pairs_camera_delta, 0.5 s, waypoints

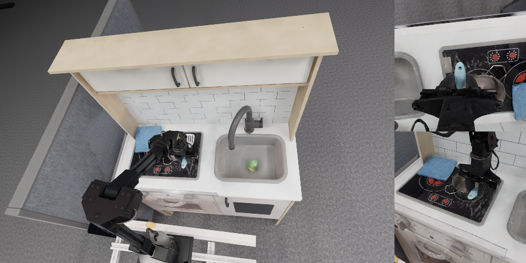R -43 92 775, 19 49 85, -96 -9 26, 19. Camera 764, -19 -49 -85

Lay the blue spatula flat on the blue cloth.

position x=-142 y=-46 z=+56 rotation rx=-0.2 ry=-0.7 rz=-0.8 grip=-7
